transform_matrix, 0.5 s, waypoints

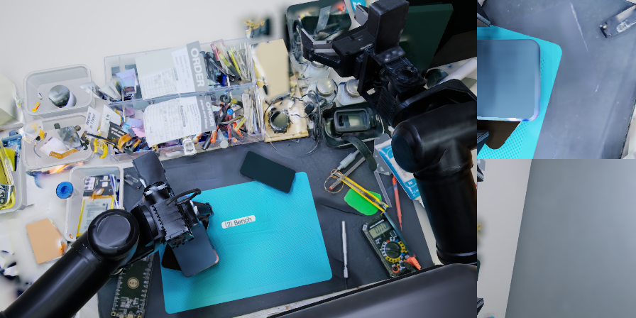R 560 -213 247, 93 20 -30, 19 -98 -4, 107. L 297 143 13, -1 0 -100, 19 -98 0, 99. Camera 176 54 890, 26 -7 -96, -26 -96 0
right matrix: 0.302 0.193 0.934 0.560 0.022 -0.981 0.195 -0.213 0.953 -0.038 -0.300 0.247; gripper: 0.107
left matrix: 0.982 0.191 -0.006 0.297 0.191 -0.982 -0.002 0.143 -0.006 0.001 -1.000 0.013; gripper: 0.099

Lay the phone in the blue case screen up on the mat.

right matrix: 0.474 0.329 0.817 0.497 -0.098 -0.902 0.421 -0.198 0.875 -0.280 -0.395 0.237
left matrix: 0.981 0.194 -0.006 0.297 0.194 -0.981 -0.005 0.141 -0.007 0.004 -1.000 0.027; gripper: 0.058
